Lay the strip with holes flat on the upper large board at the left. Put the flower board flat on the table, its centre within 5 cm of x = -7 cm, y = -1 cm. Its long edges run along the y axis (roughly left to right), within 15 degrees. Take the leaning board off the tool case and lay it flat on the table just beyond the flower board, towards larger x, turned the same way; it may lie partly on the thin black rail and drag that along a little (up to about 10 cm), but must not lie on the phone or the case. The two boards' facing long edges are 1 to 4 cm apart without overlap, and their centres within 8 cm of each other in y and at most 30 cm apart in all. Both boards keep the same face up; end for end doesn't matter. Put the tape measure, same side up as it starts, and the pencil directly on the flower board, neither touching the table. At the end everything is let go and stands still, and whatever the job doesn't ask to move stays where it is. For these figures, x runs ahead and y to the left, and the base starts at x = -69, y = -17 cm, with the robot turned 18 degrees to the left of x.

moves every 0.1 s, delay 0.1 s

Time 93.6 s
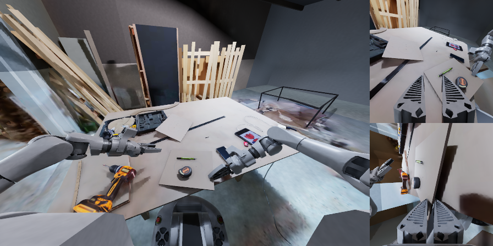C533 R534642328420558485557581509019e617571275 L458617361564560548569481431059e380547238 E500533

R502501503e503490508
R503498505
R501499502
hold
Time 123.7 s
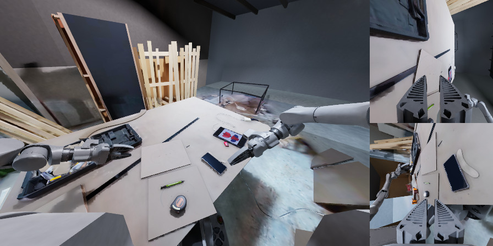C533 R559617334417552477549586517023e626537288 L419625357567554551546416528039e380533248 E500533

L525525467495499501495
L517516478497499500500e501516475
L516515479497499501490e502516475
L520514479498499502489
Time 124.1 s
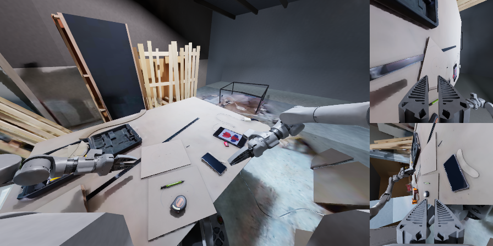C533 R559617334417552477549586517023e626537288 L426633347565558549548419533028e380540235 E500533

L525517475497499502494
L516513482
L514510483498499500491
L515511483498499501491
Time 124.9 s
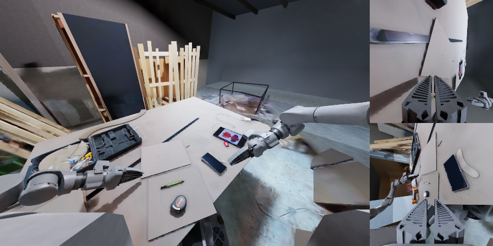C533 R559617334417552477549586517023e626537288 L439642334561563547551422537009e383545221 E500533

L508506491
L507506492
L505505493499500501500
L504505494
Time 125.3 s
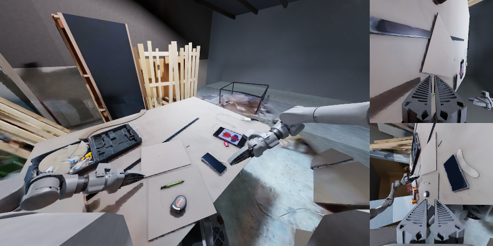C533 R559617334417552477549586517023e626537288 L441644331561564547551423538009e383546219 E500533

L503504494
L503504495
L503504495499500501500
L503504495
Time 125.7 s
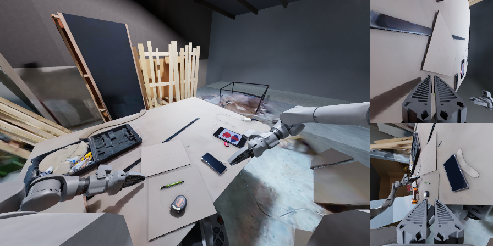C533 R559617334417552477549586517023e626537288 L443645330561564547551423539009e384546218 E500533

L502503496
L500503498
L500503498
L500502498
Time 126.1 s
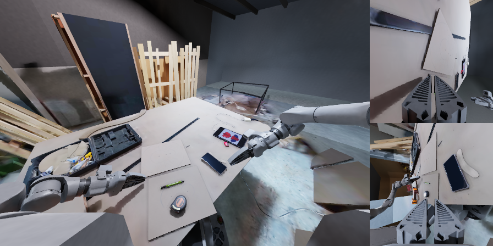C533 R559617334417552477549586517023e626537288 L443645329561565546552424539009e384546217 E500533

hold
hold
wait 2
L499508502
L499515504
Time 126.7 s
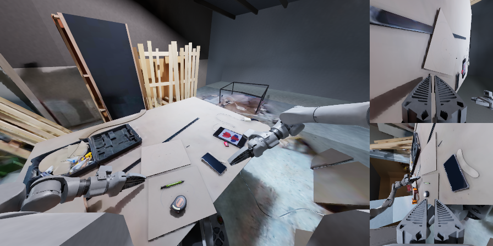C533 R559617334417552477549586517023e626537288 L443646328560565546552424539009e384546217 E500533

L498512507
L497507509
L497504509
L497502509
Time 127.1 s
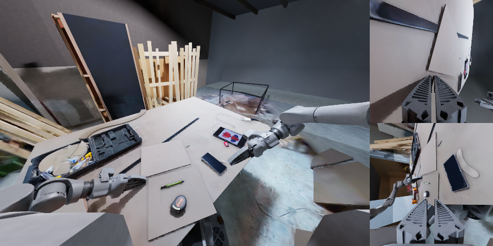C533 R559617334417552477549586517023e626537288 L443651329560565546552424540009e383548220 E500533

L497500509
L497499509
L497499508
L497499508
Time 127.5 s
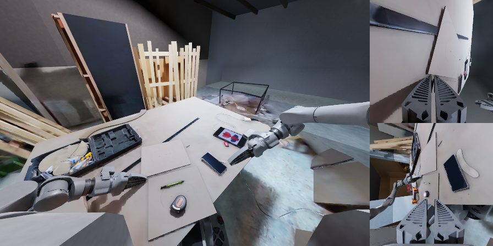C533 R559617334417552477549586517023e626537288 L442652332560565546552424539008e383549223 E500533

L497499508
L497499509
L500500500 B500500500
L500500500 B500500500
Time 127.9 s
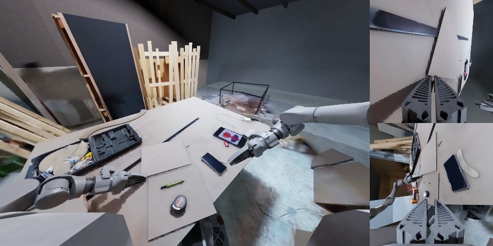C533 R559617334417552477549586517023e626537288 L442652333560565546552424539008e383549224 E500533

L502501494
L502501496
L501500497
hold
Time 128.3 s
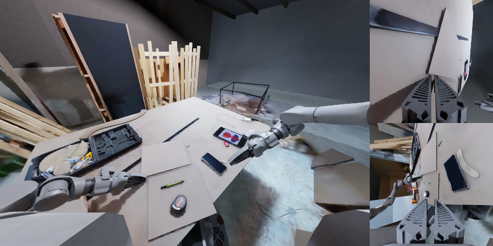C533 R559617334417552477549586517023e626537288 L442652332560565546552424539009e383548222 E500533

hold
L500492496
L499485494
L499476491
L497471490
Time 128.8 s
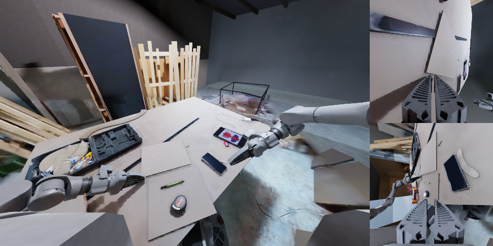C533 R559617334417552477549586517023e626537288 L441647332560565547552424539009e383546220 E500533

L494463487
L492457485
L494465486
L496475488
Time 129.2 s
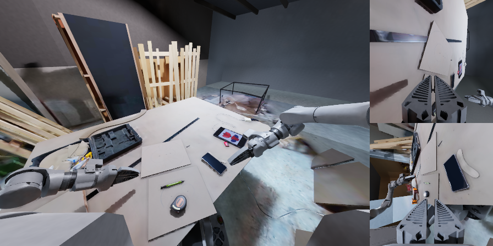C533 R559617334417552477549586517023e626537288 L437631328560565547552424539009e384540213 E500533

L499487493
L501496496
L502499499
L501498500
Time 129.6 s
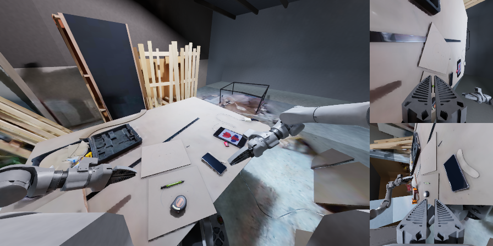C533 R559617334417552477549586517023e626537288 L436627326560565546552424539009e384538210 E500533

L501498500
L501498500
hold
hold
hold
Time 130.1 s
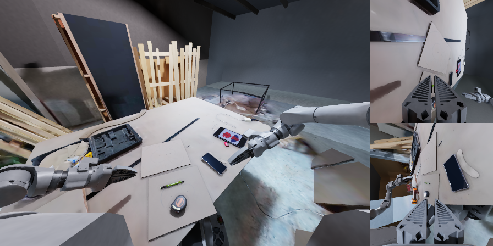C533 R559617334417552477549586517023e626537288 L436627326560565546552424539009e384538210 E500533

hold
hold
hold
hold
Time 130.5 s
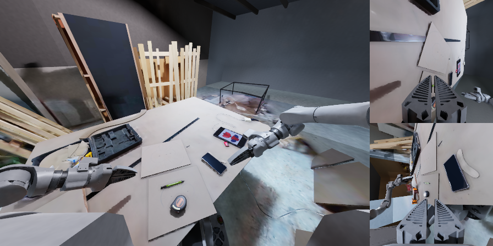C533 R559617334417552477549586517023e626537288 L436627326560565546552424539009e384538210 E500533

hold
hold
hold
hold
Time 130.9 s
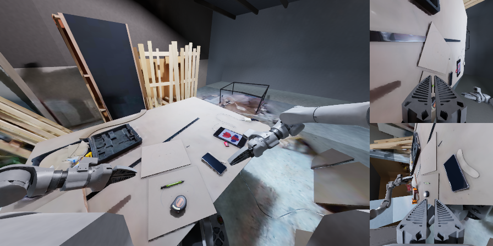C533 R559617334417552477549586517023e626537288 L436627326560565546552424539009e384538210 E500533

hold
hold
hold
hold
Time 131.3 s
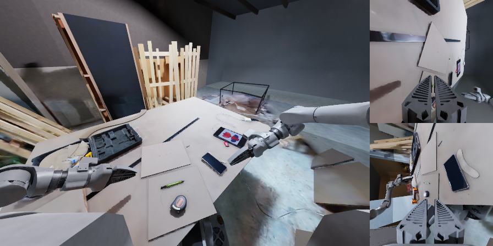C533 R559617334417552477549586517023e626537288 L436627326560565546552424539009e384538210 E500533

done
